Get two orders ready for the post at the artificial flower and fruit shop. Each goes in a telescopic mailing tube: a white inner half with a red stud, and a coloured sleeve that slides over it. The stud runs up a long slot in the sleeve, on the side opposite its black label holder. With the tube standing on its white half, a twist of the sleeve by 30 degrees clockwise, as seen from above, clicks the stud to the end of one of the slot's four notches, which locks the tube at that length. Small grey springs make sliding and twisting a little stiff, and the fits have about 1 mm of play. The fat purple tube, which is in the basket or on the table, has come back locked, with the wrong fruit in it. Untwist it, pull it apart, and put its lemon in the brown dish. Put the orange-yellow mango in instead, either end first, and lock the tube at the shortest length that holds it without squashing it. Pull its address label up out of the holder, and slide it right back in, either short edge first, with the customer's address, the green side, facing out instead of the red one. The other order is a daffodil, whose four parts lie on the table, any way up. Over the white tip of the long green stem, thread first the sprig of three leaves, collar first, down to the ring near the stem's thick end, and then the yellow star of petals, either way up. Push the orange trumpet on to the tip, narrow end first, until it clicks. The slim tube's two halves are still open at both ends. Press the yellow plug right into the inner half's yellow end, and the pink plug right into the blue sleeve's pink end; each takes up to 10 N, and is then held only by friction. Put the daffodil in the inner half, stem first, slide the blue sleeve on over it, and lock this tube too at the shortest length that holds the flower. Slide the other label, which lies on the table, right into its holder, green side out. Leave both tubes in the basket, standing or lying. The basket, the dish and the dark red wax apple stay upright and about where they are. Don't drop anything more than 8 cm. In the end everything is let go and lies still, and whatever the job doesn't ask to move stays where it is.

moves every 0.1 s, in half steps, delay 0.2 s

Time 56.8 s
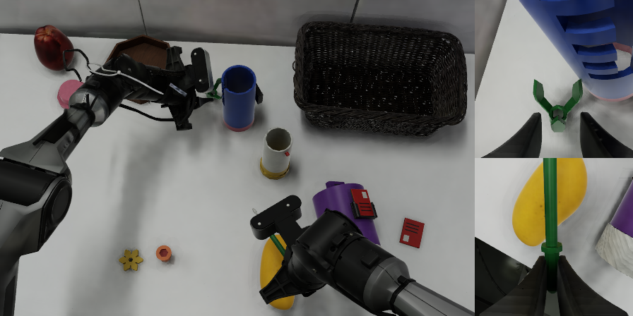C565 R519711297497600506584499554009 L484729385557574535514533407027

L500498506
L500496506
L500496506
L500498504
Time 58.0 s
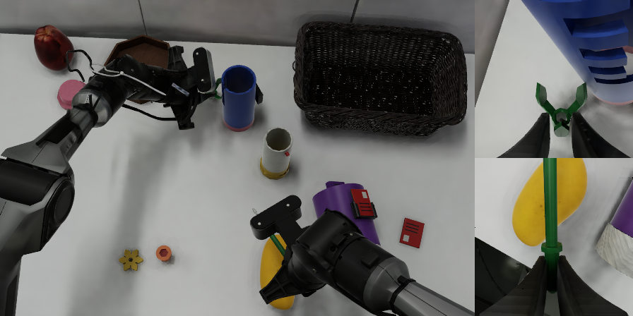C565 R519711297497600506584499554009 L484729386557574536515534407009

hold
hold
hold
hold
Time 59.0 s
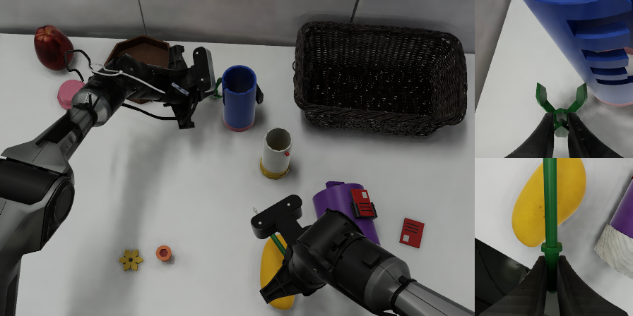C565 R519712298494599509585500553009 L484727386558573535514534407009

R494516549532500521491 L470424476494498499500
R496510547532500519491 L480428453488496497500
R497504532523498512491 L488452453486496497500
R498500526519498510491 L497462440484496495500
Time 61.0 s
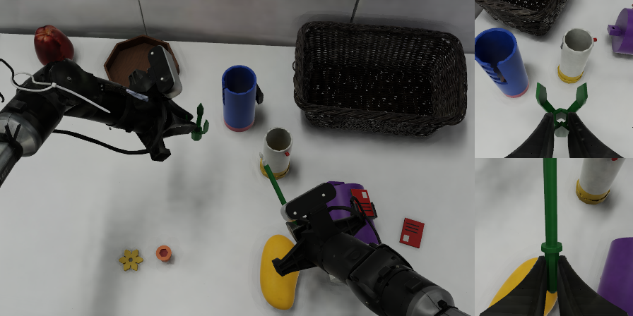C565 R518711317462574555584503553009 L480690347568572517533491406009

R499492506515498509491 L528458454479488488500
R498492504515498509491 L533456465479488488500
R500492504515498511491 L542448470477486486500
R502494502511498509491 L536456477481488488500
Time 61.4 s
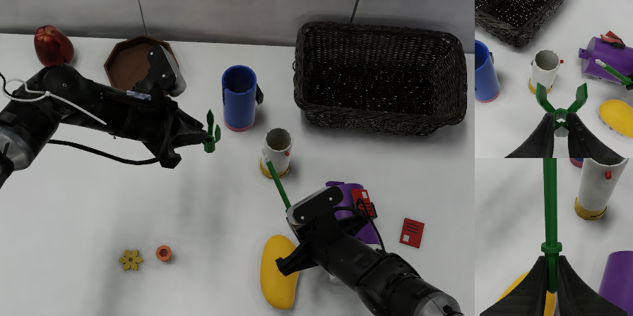C565 R517709319458567561584503555009 L485681340572568514539477411009

R500494502511498509491 L543444484483488485500
R498494500511498507491 L549440490483486483500
R500494498511498507491 L553438492481486484500
R500494498513498507491 L552450494483490485500
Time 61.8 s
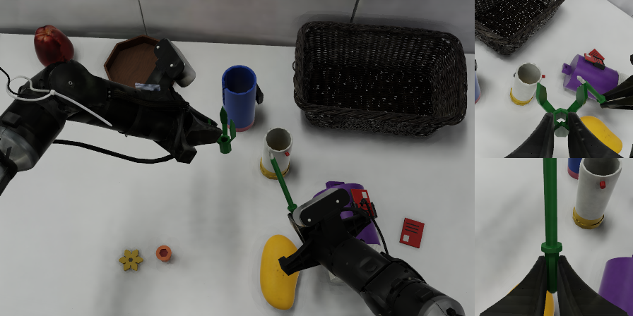C565 R518708319455562564584504555009 L491673338576564513543465417009

R502494498513498509491 L546464494483492487500
R502494498511498507491 L542476495485494489500
R500496498509498507491 L534482495489496491500
R502494496511498507491 L530488496491496493500
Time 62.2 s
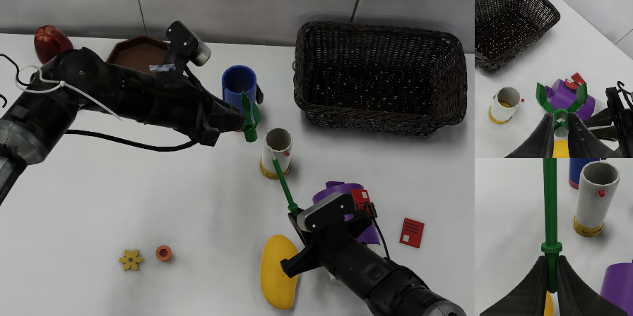C565 R518707320452556568583504555009 L499665338580558512545455422009

R502492496513498509491 L528494494494498495500
R501492494513496509491 L527498492494500495500
R500490494513496509491 L526500494496498494500
R500494494510496505491 L520500496
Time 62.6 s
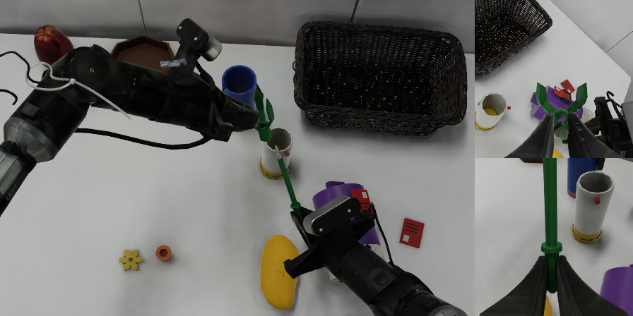C565 R519706320450550571583505555009 L502664337582556511543451424009

R499494492511496507491 L514500499
R501492492513496509491 L508502501
R499494492511496507491 L506502501
R497498492506496503491 L506502501
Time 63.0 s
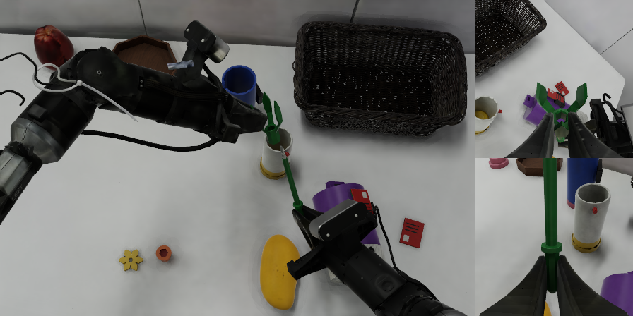C565 R519703320448543573583505556009 L504664336583555510543450425009

R497504492 L506502501
R497508492 L504504502
R498508494 L502504502
R498506494
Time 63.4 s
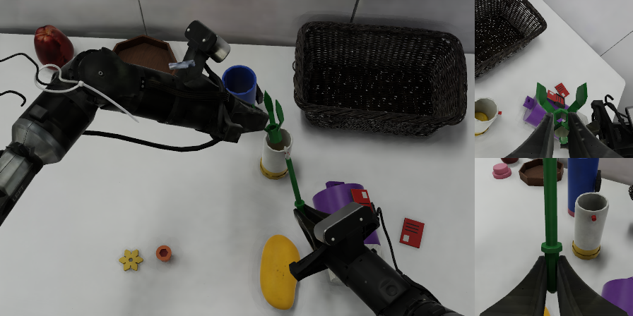C565 R519702319447541574583506556009 L505663337583555511543450425009

R498506494
R500504496
hold
hold
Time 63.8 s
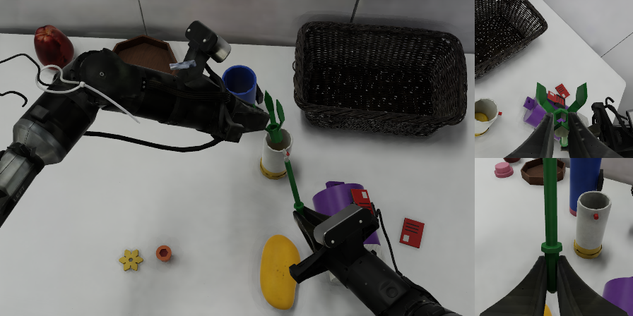C565 R519703319446540574582505557009 L505664337583555511543449425009

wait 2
L504502496
L509504491
L509502491
L507504491
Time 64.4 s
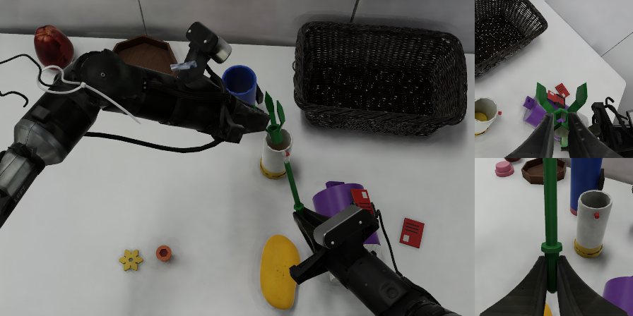C565 R519703319446541574582505557009 L506665336583555511543449426009

L505506492500500500500
L503502494
L502496496
L500492498
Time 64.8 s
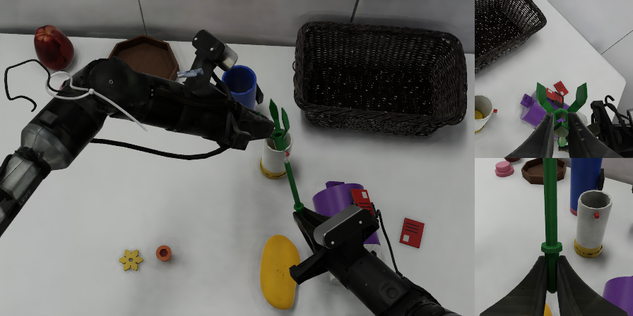C565 R519703319446541574582505557009 L507667335582556510544448426009

L500492498
L500492498
L500494498
L498494500
L498494500
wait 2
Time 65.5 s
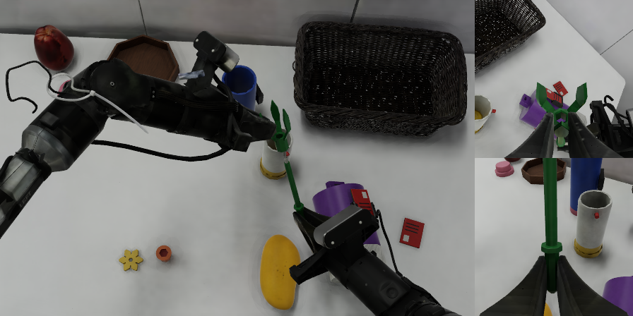C565 R519703319446541574582505557009 L507666335583555510544449426009

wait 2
L502504498
L502508496
L503512494
L505514492
L507516491
L507518491
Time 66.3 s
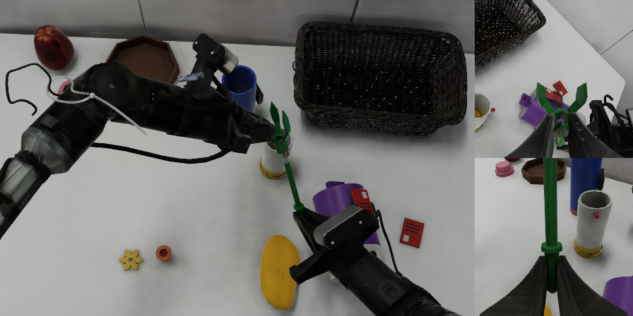C565 R519703319446541574582505557009 L507667334583555510544448427009

L507520489
L507522489
L507522489
L509522489
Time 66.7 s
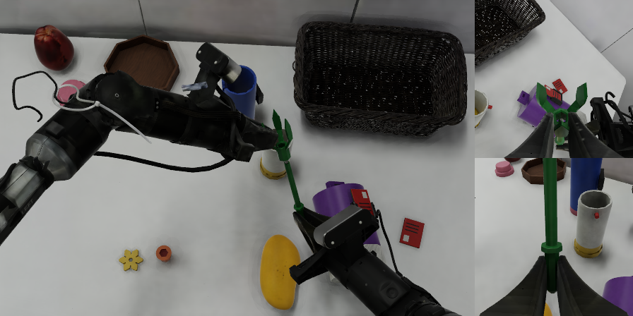C565 R519703319446541574582505557009 L508670332583555510544448427009

L511530485
L514540481
L516548477
L516548477
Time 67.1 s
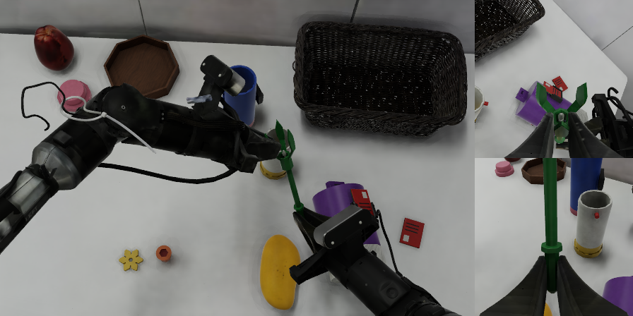C565 R519703319446541574582505557009 L509675330583555510544448427009

L511532485
L509528487
L509528487
L509530485
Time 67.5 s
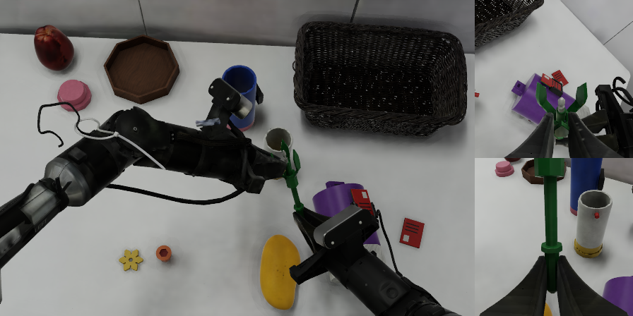C565 R519703319446541574582505557009 L511681327583555511544448427009

L507526487
L507524489
L507522489
L507522489
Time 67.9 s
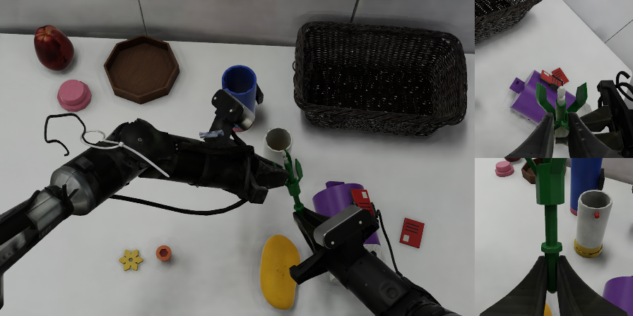C565 R519703319446541574582505557009 L512684325583555511544449426009

L507524489
L507526487
L507522489
L505520492
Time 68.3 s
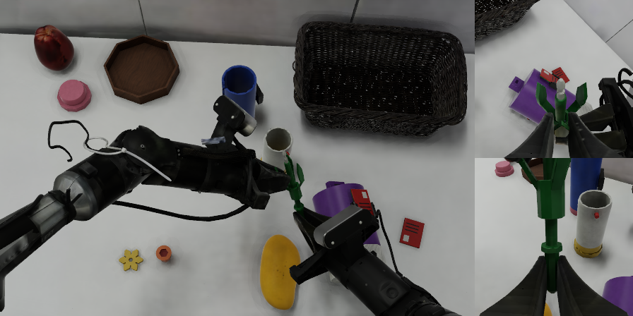C565 R519703319446541574582505557009 L513686324583554512544449426009

L503516494
L503514494
L503514494
L503514494
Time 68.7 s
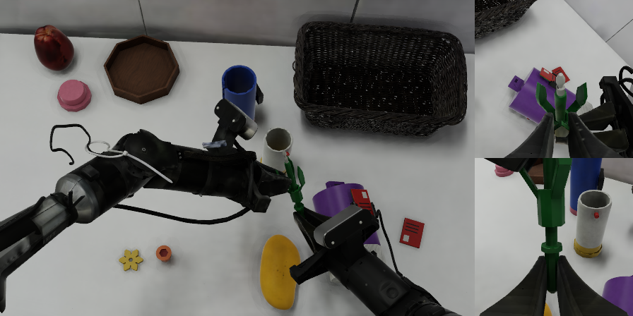C565 R519703319446541574582505557009 L513686324583554512544449426009

L503512494
L502508496
hold
hold
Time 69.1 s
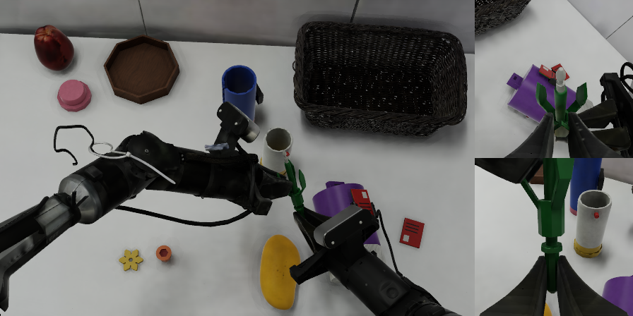C565 R519703319446541574582505557009 L514688323583555511544449426009

hold
hold
L500500500500500500517
L500500500500500500517
L500500500500500500510
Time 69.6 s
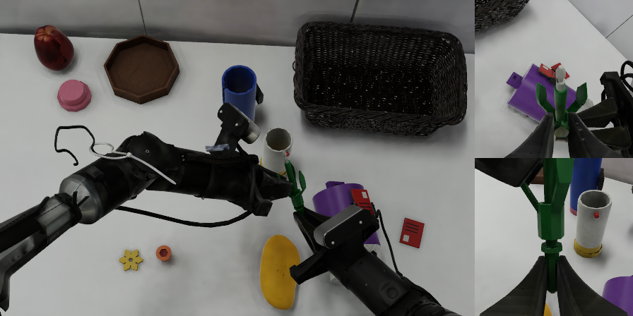C565 R519703319446541574582505557009 L514688323583555511544449426015

hold
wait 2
L478486498
L458472497
L437464495500498502500
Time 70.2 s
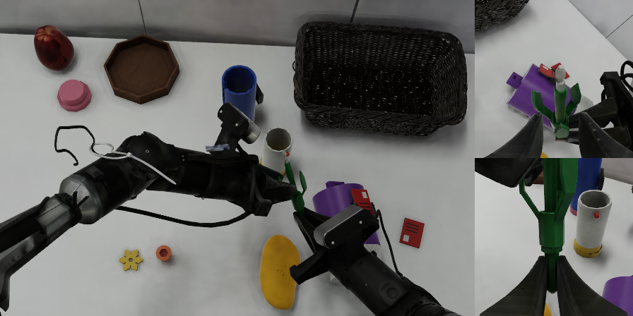C565 R519703319446541574582505557009 L513688323583555511544449426025

L427460490498500504500
L441484487493498507500
L455504488487498511500
L467522487485496513506
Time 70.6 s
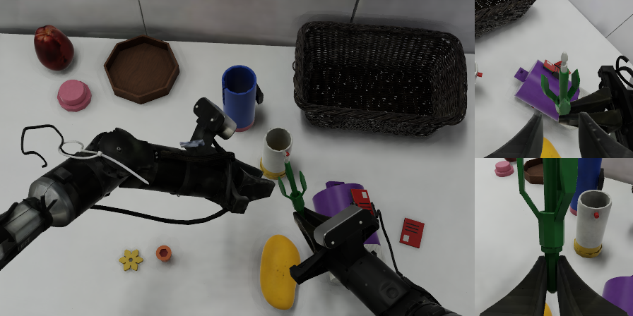C565 R519703319446541574582505557009 L504683323582556512545449426025

L469528489485496513506
L469534491483494515506
L467538491479492518500
L459552489474490524507
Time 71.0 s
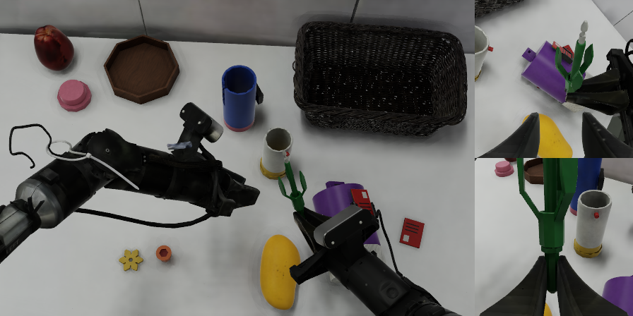C565 R519703319446541574582505557009 L500687321578562509550447432032

L451566488470486529506
L445576487467484533508
L441578485467482537506
L437576485467480539508
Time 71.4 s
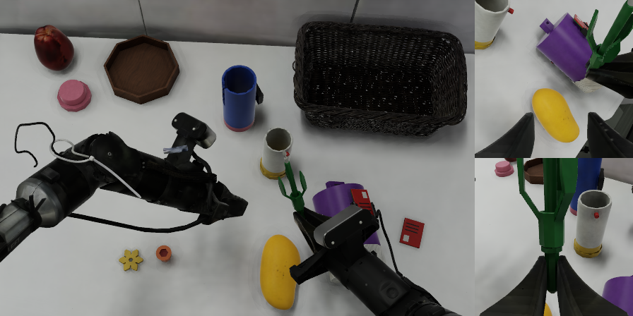C565 R519703319446541574582505557009 L494696319568573504561445443041

L433572486469478539506
L429568486471478539508
L425564486473476540505
L421558488475476542505
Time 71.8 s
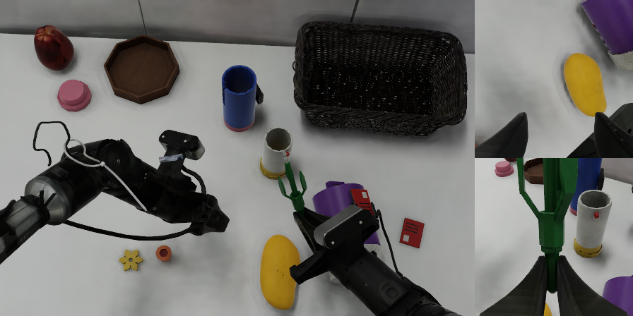C565 R519703319446541574582505557009 L485707316553585497577451459051

L419554489477474542500
L415550491479472542500
L413546491482472544500
L413542493486472543500
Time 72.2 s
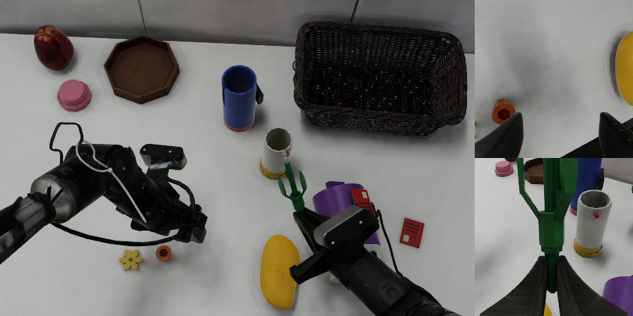C565 R519703319446541574582505557009 L474716314534594492590465475055

L417536495489474539500
L431526496493480531500
L444522497494484527500
L452520498494486523500
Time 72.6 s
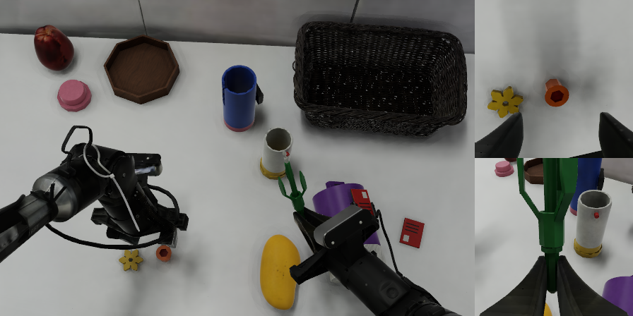C565 R519703319446541574582505557009 L462722313516598489598483490055

L456518498496486520500
L458516497496488518500
L468510499497492514500
L472512498497494512500
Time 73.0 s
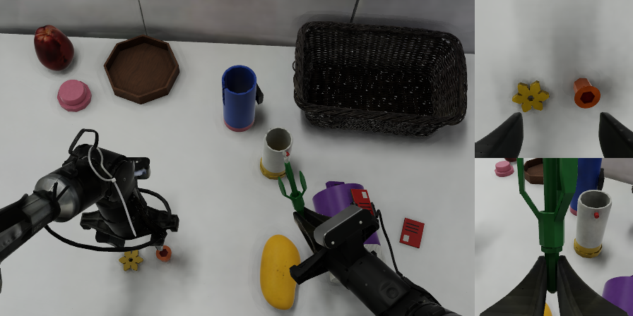C565 R519703319446541574582505557009 L458724312508599488600491496055

L474514498497494510500
L474516498497494510500
L476518500499494510500
L478514502501494510500
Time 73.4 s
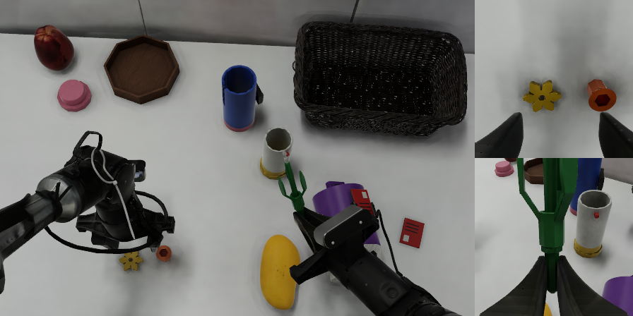C565 R519703319446541574582505557009 L456726312505599487600495498055

L482510503501494508500
L484506505500496506500
L487504507
L489502507
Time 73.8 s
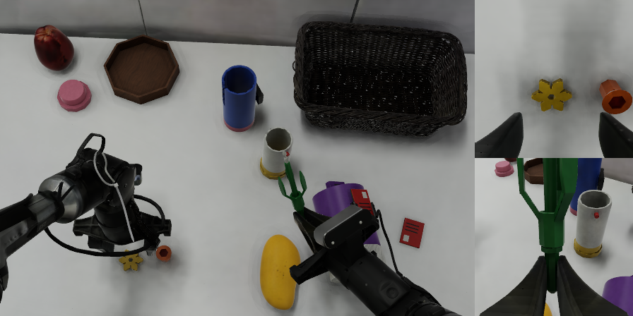C565 R519703319446541574582505557009 L454727311502599486600498500055

L489502507
L489502507
L493500507
L494500504
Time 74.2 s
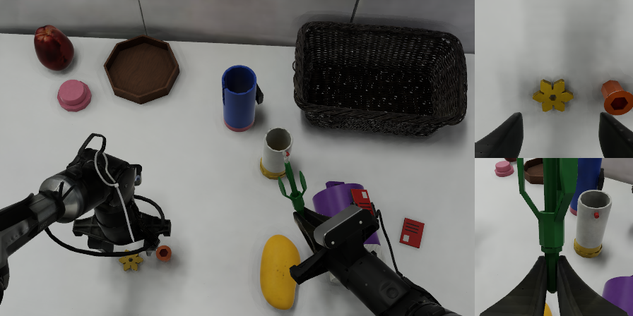C565 R519703319446541574582505557009 L453728311501599486600499499055

hold
hold
hold
hold
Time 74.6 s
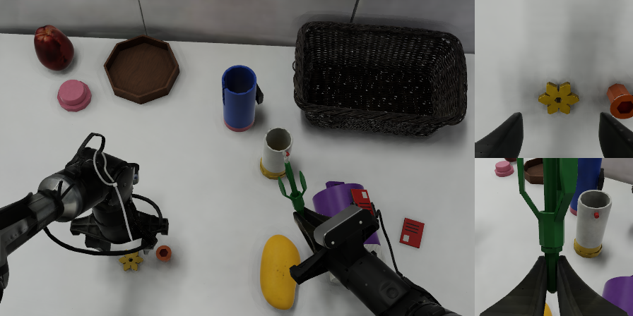C565 R519703319446541574582505557009 L452728312500599486600500500055

hold
L500514500
L500530496
L500540494502498500500
L497540490
L497534490
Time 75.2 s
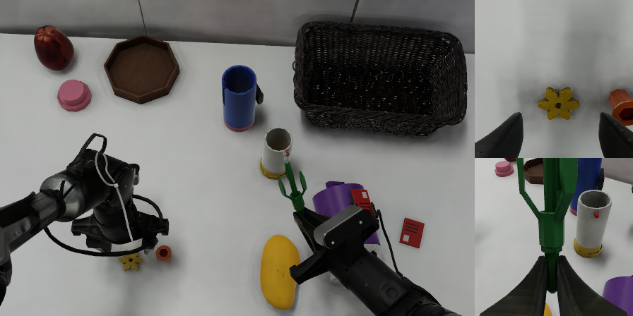C565 R519703319446541574582505557009 L452731312500599487600500501055

L499528490
L501524492
L501520492
L501516492
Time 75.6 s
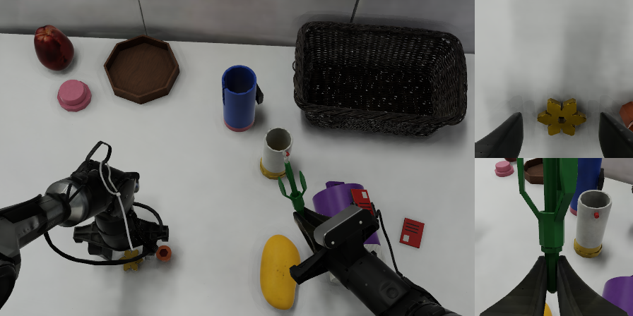C565 R519703319446541574582505557009 L452736311500599487600500502055

L501516490
L501518490
L501514490
L501510492
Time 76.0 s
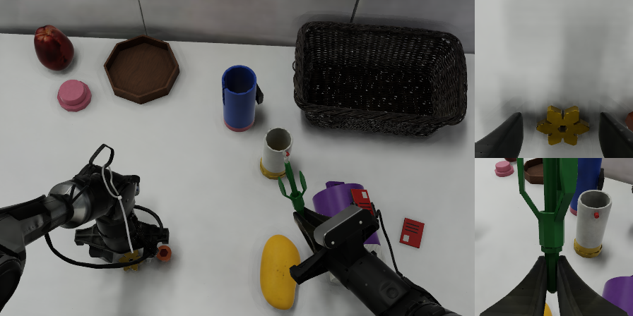C565 R519703319446541574582505557009 L452739311500599487600500502055

L501508492
L501508492
L501508492
L501508492
L501508492
L501508492498500500477
L501508492498500500477
L501508492498502500488
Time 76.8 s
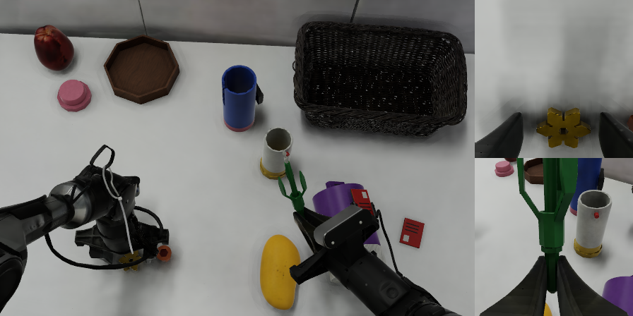C565 R519703319446541574582505557009 L452739311500599488600500502044

L503508492
L503508492
L503508492
L503508492
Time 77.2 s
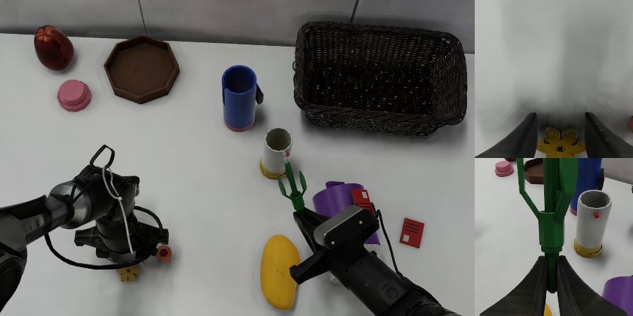C565 R519703319446541574582505557009 L451739311500599488600500502033

L503508492
L503508492
L503508492
L503508492
L503508492
L503508492
L503508492
L503508492
L503508492
L503508492
L503508492
L503508492
L503508492498500498523
L503508492498500498523
L497508490496500500512
L500500500500500500500
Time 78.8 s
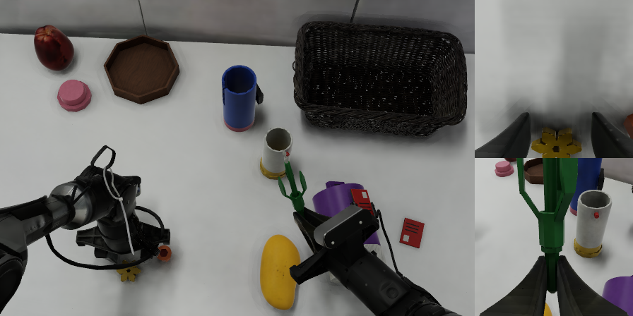C565 R519703319446541574582505557009 L453739311501599488600499502054

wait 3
L500482498
L500462498
L498446498500498500500
L500434498500496500500
L498444496500490500500
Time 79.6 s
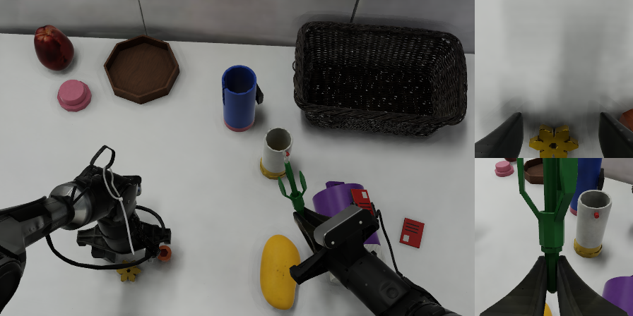C565 R519703319446541574582505557009 L453736311501599488600499503055

L498460496500486500500
L498474494502482502500
L498480494502482502500
L497484492500482500500
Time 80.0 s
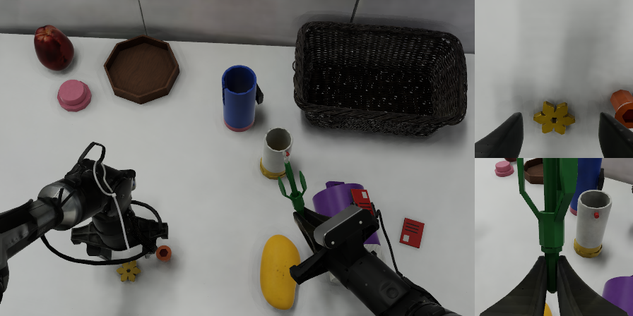C565 R519703319446541574582505557009 L453730311502599489600499509055

L497486490500482500500
L497486490500482500500
L497486492500480500500
L497486492502480500500
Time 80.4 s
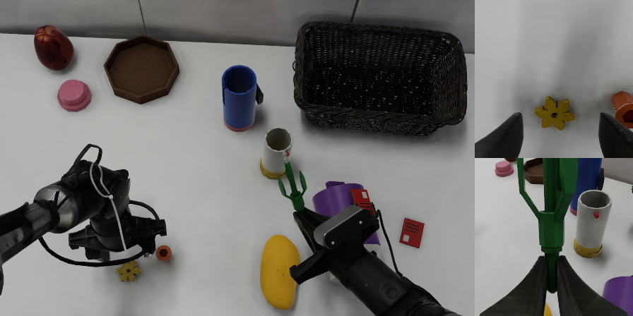C565 R519703319446541574582505557009 L452730310502599490598500518055

L499484492502480500500
L499482492502478498500
L499480492502476498500
L499480490502474498500
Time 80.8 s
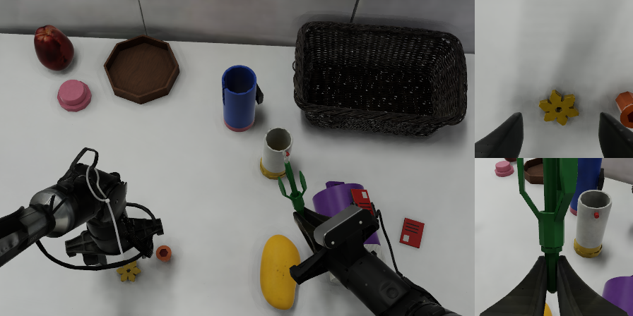C565 R519703319446541574582505557009 L451729308501599490596502528055

L499480490502474498500
L499484490500476498500
L499486492500476498500
L501494494500482498500
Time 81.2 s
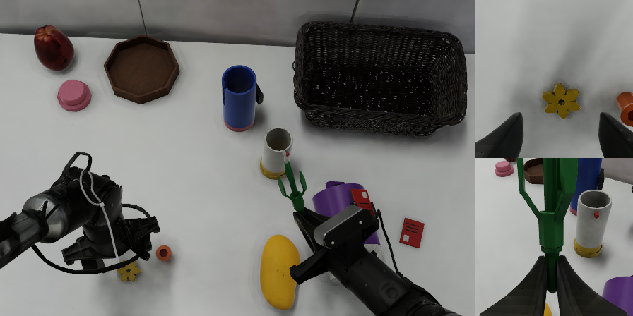C565 R519703319446541574582505557009 L450727307502600491592502540055

L502500496502486498500
L502506498502490498500
L504504500502492498500
L504500500500494498500
